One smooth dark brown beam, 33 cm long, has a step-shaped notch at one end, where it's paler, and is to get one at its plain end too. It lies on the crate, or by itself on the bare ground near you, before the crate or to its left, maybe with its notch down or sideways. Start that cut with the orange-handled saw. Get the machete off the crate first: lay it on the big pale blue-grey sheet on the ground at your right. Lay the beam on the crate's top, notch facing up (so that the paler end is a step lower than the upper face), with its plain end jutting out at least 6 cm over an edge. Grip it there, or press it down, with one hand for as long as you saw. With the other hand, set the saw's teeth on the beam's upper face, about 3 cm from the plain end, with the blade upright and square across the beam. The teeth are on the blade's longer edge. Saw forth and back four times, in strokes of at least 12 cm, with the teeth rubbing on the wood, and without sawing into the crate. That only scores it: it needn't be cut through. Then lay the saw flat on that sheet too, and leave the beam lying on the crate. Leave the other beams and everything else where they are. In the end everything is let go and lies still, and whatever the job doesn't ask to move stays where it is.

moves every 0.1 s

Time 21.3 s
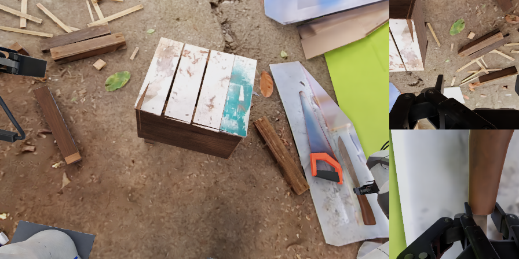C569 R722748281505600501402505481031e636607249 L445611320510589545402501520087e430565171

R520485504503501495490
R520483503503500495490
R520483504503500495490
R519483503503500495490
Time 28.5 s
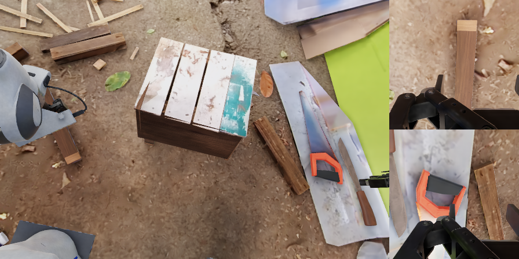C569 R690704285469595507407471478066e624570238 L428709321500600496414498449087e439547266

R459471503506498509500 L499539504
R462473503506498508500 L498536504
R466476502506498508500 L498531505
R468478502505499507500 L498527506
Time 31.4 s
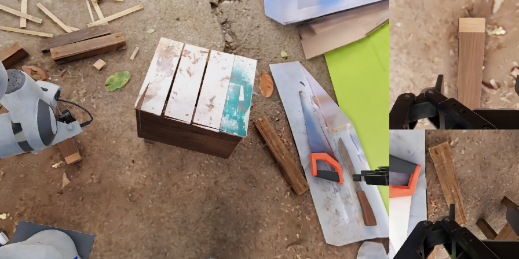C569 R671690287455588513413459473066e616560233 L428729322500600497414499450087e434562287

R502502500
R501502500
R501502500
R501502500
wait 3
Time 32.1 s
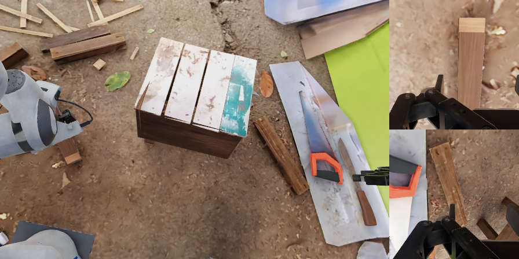C569 R671690287455588513413459473066e616560233 L428729322500600497414499450087e434562287

hold
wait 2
L495513506502500501500
L491526512503500501500
L489533515503500501500
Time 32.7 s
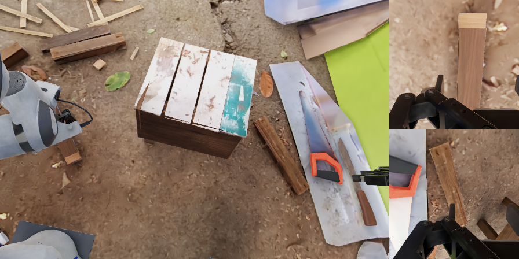C569 R671690287455588513413459473066e616560233 L426731323499600499414499449087e434564289

L488542517503501501500
L487547520503501501500
L489545519503501501500
L491548517
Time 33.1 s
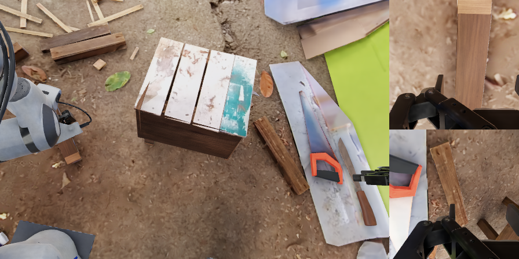C569 R672690287455588513413459473066e616560233 L423743327498600502414499449087e431575298

L493547515502501500500
L494545513
L496534511
L498529509
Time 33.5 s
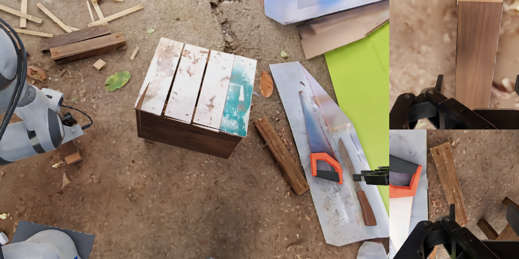C569 R672690287455588513413459473066e617560233 L421754330497600502414499448087e429587304

L499525507
L500522506
L500520505
L500517504
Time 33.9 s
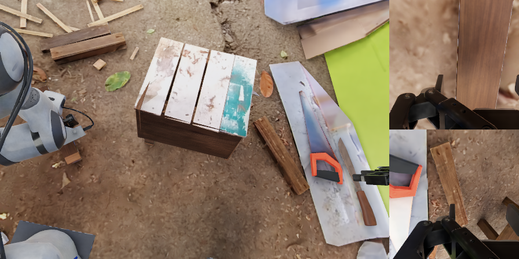C569 R672690287455588513413459473066e617560233 L421760331497600502414499448087e428593306

L500515504
L500513503
L500512503
L501512503501502499500
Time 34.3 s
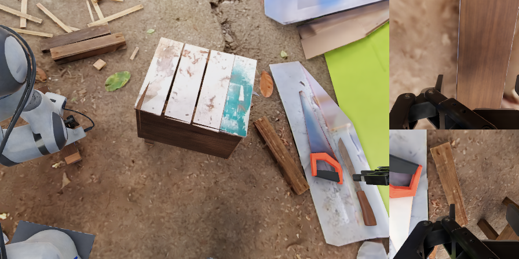C569 R672690287455588513413459473066e617560233 L420763331497600503414499448087e428596307

L501510503
L501507503
L501505502
L501503502
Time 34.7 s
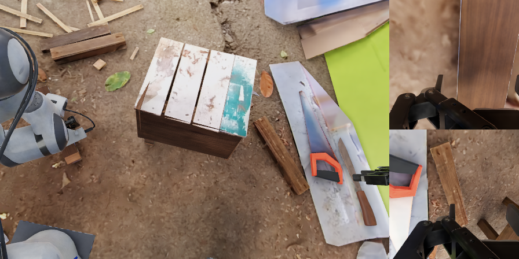C569 R672690287455588513413459473066e617560233 L421765331497600503414499449087e427598307

L501501502
hold
hold
hold
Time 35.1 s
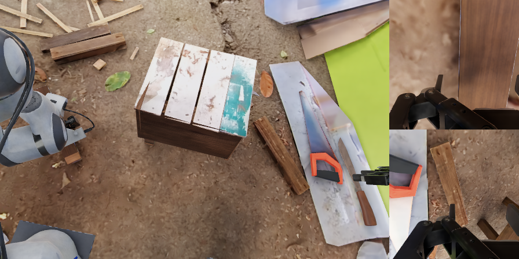C569 R672690287455588513413459473066e617560233 L420765332498600503414500450087e426598307

hold
hold
hold
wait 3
L499500500500500501460
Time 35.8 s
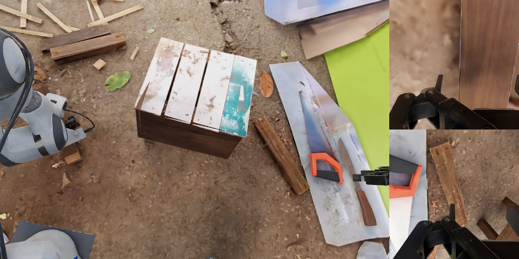C569 R672690287455588513413459473066e617560233 L421766332498600504413500450086e426598307

L499500500500500501460
L499500500500500501460
L499500499500500501460
L499500500500500501460
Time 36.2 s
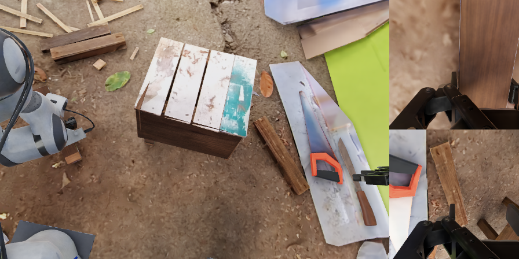C569 R672690287455588513413459473066e617560233 L421766332498600504413500450055e426599307

L500500499500500500460
L500500500500500500460
L500500500500500500460
L500500500500500500460
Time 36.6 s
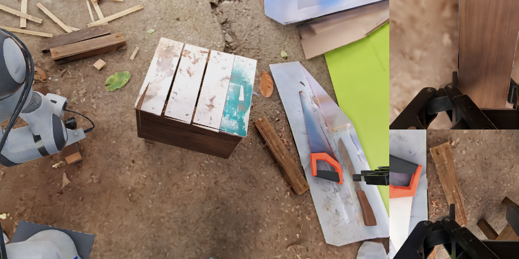C569 R672690287455588513413459473066e617560233 L421766332498600504413500450054e426599307

hold
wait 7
R500500500500500500519 L500485499
R500500500500500500519 L501470499500498498490
R500500500500500500517 L501455499500497497490
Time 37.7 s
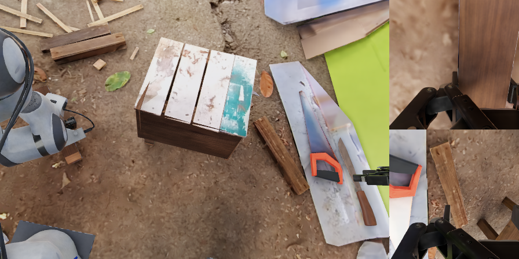C569 R672690287455588513413459473077e617560233 L421765332498600504413500450054e426598307

R500500500500500500508 L501454499499497497490
L505445495498494494490
L509441491497490490490
L512437488496487487490
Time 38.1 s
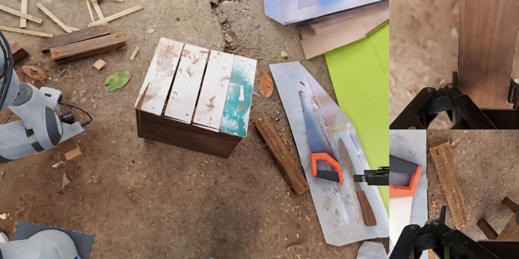C569 R672690287455588513413459473085e617560233 L422755333503600504416504446054e422588302

L514434484495486486490
L514433482495485486490
L516434480495485487490
L519436479494485488490
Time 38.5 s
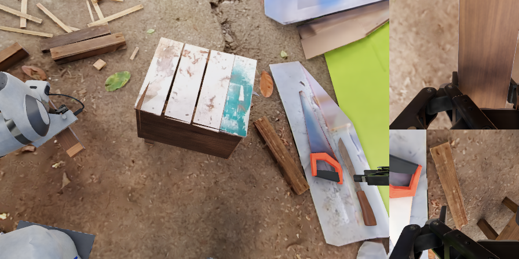C569 R672690287455588513413459473085e617560233 L426740330517599501425514435054e413575291

L521437478493486488490
L522439477493486488490
L522439477492486488490
L521440476492486489490
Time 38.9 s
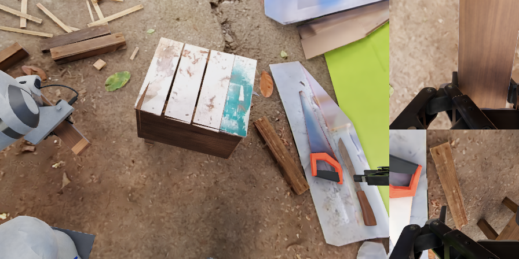C569 R672690287455588513413459473085e617560233 L434727326531595498437519425054e409564280

L520442476491487489490
L521443476491487490490
L521444476490487490490
L521445476490487491490
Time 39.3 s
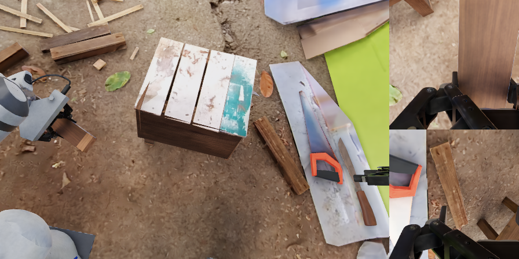C569 R672690287455588513413459473085e617560233 L441713322544590496450520416054e411555269

L522447477490488491490
L523448479489488492490
L524449480489488492490
L526450482489489492490
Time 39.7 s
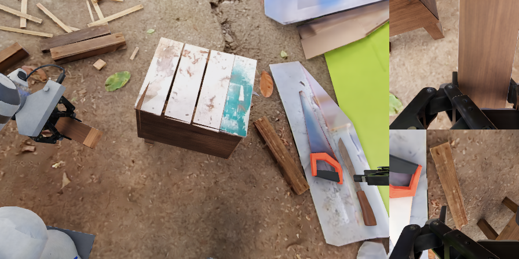C569 R672690287455588513413459473085e617560233 L449701318555583493462517409054e420547260

L527451484489489492490
L528452485488489492490
L529453487488489492490
L531454489488489492490
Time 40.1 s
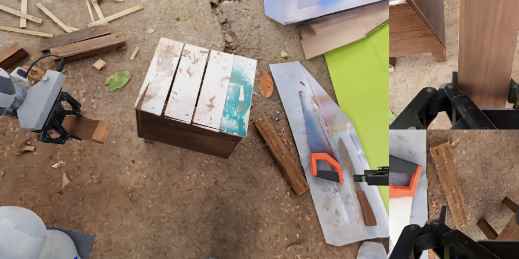C569 R672690287455588513413459473085e617560233 L458689314565575490473510404054e431543254

L532456491488489492490
R480486502501499505500 L539452492485489490490
R460472504502499510500 L547448494483488489490
R444459507504498514500 L554445497482488487490
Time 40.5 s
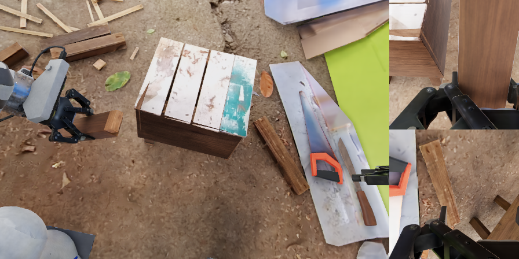C569 R668689287451586512415455472085e616560233 L468679312573567487483500401054e440541249

R436450508505499515500 L558443500481488487490
R431448506505500515500 L560444503480488486490
R428448504505500515500 L561444506480489486490
R427449502505501515500 L562445508479490485490
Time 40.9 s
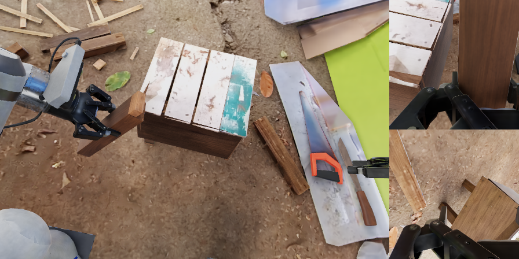C569 R648673291435574514426441467085e609554230 L488664312585551484494479402054e448540245

R427451502505501516500 L563446509479491485490
R435457501504501514500 L557451509480493486490
R442463500503501512500 L550456509482494488490
R449468500503502510500 L545459509484495488490
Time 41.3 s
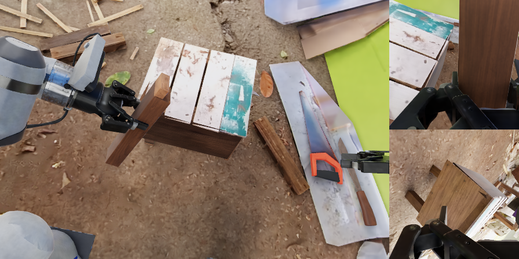C569 R632661293424564516436433464085e603549226 L502654313591539482498463407054e450540244

R461477500502502507500 L534466508488496490490
R462477500502502507500 L534466509488497490490
R460475501502502507500 L537465509487497489490
R455472502503502509500 L541461510485497487490
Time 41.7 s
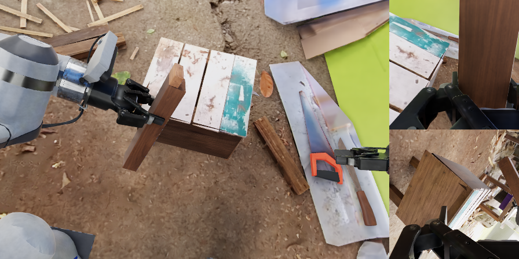C569 R621652294418555517443427461085e598546224 L513647314594529482498451413054e450540245

R463478501502502506500 L535466508488498489490
R462477501502502506500 L535465508487499489490
R460476501502502507500 L537463509486498488490
R455473502502502509500 L541460510485498487490
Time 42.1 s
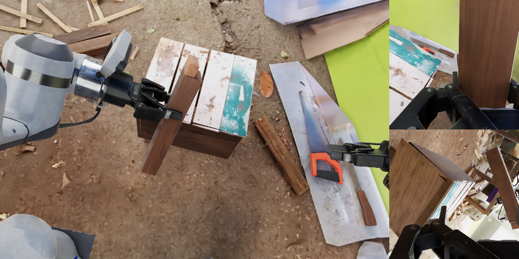C569 R611645295414547517450424459085e594544222 L522642315596520481496442419054e448540247

R463479501502502507500 L534465509487499488490
R462478501502502506500 L535464509487500488490
R460477501502502507500 L536462510486500488490
R456473501502502508500 L540459511484500487490
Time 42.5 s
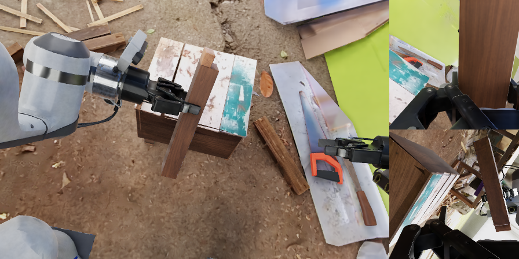C569 R601638296410539518458421457085e590543220 L532636316598510480492433426054e446541250

R463479500501502506500 L534464510487500488490
R462479501501502506500 L535464510487500488490
R460478501502503507500 L536464511486500488490
R457477502502503508500 L538463512485500488490
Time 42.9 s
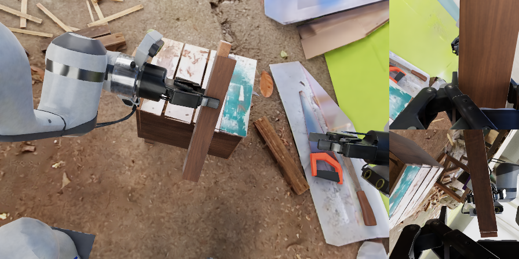C569 R591631298406531518465418454085e586541218 L541629317598499480486425435054e444542255

R463481500501503507500 L533467511487500490490
R466486500501503505500 L530469511488501491490
R469489500500503504500 L526471511489501491490
R471491500500503503500 L524472511490501492490
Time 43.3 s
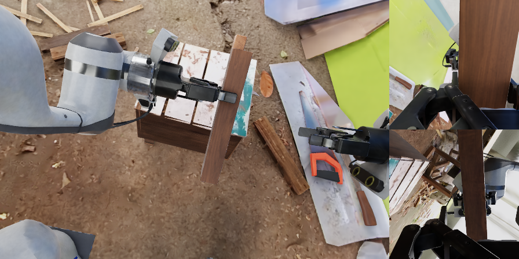C569 R582626298405524518470417453085e582540217 L549624318597491479481420443054e442544260

R474493500500502503500 L522474511491500492490
R478495500500502502500 L519475510492500493490
R481496500500503502500 L517477510493500494490
R483497500500503501500 L515478509494500494490
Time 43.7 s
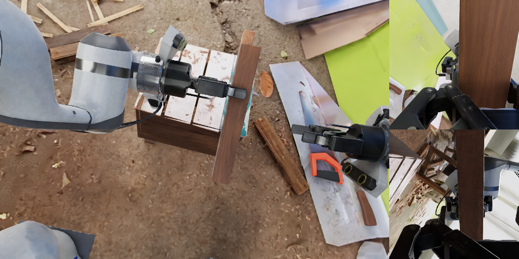C569 R577624299404521518473417452085e580540216 L553621319597486479477418448054e440545263

R484497500499503501500 L514479509494500495490
R484497499499503501500 L514479508495500495490
R484497499499503501500 L514479508495500495490
R487498499 L512480507496500496490
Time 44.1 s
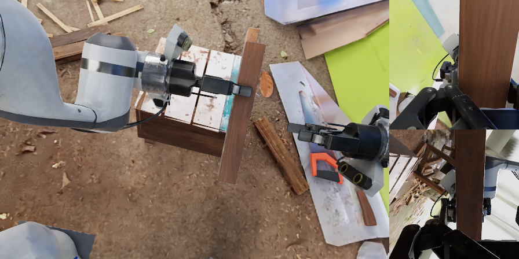C569 R575623299404519518474416452085e578540215 L555620319596484479475417450054e440546265

R490499499 L509481507496500496490
R492500499 L507483507497500497490
R493501499 L506483507497500497490
R493501499 L506484506497500497490
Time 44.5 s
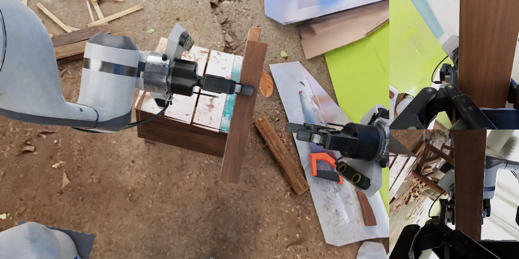C569 R573622299404519519475416452085e578539214 L556619320596483480475416452054e440546266

R494501499 L506484506498500497490
R497502499 L505486504498500497490
R499503501 L503489502
R501502501 L501494500
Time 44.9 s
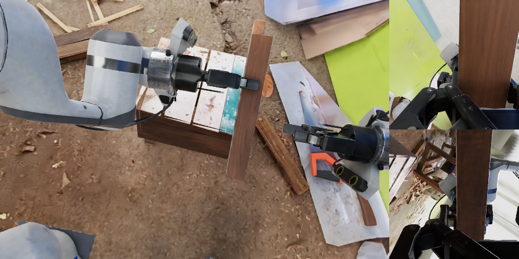C569 R572622299404519520473416453085e576539213 L558616321596481480473416453054e440547266

R501502502 L499497499
R501501501 L498498499
L498499499
L498500500
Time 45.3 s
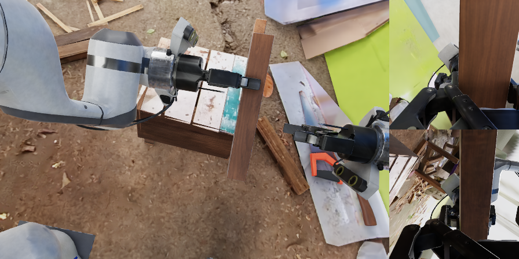C569 R572623299404520521472416453085e575539213 L558615321596480480472416453054e440547266

L498501500
L498501500
L498501500
L498501500
L498501500
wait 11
R486501502
R471502504500499499500
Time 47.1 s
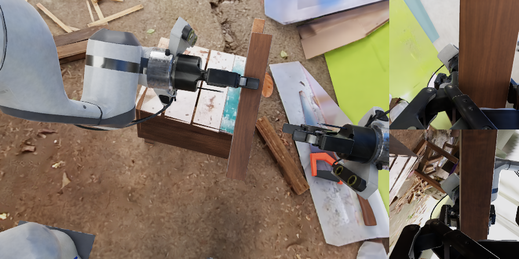C569 R571623300404519520473416453085e575539213 L557615321596479480472416454054e440547266

R460504504499499498500
R461505501499499497500
R464505499499500497500
R469504499499501497500
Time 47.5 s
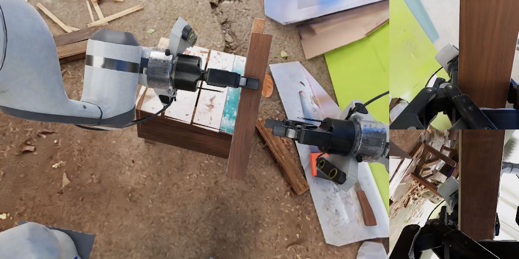C569 R561624302404520518474416453085e572539213 L557615321596479480472416454054e440547266

R473504499499502498500
R476504499499502498500
R479504498499502498500
R483504498499502498500
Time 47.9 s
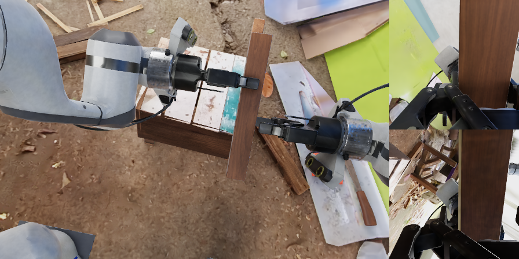C569 R555625303404520518474416453085e570539212 L557615321596479480472416454054e440547266

R485503497
R486502497
R486502497
R486502498
